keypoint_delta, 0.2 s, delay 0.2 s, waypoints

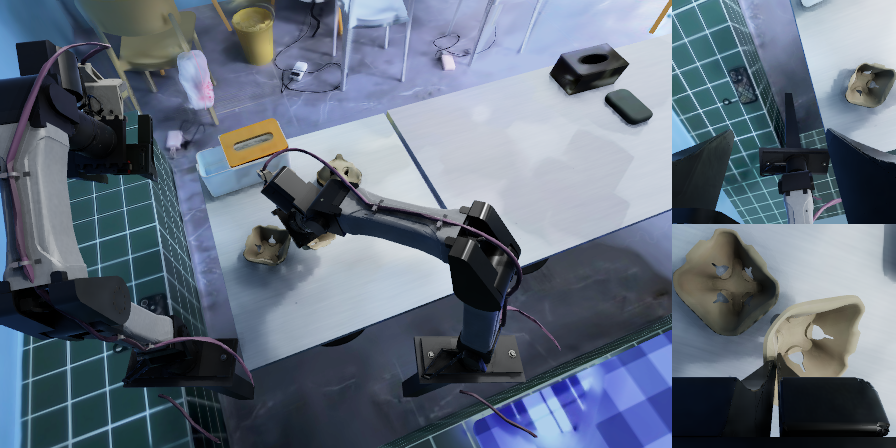R -72 739 386, -33 85 41, 78 0 62, 1. L -370 549 407, -2 90 44, 100 0 5, 87. Camera 858, 1 87 49, 100 -1 0

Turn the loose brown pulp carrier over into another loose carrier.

R450504485522504508508496508 L500500500
